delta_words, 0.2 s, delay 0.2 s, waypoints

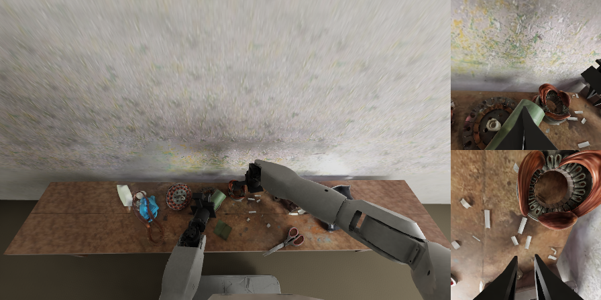R 140 847 380, 0 100 1, -18 -1 98, 19. L -74 769 312, 21 35 91, 96 -24 -13, 0. Base. Camera 968, 0 80 60, 100 0 0

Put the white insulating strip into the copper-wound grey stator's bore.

R right 11 down 18 near 2 cw 13 open 1 L cw 1 B500500500
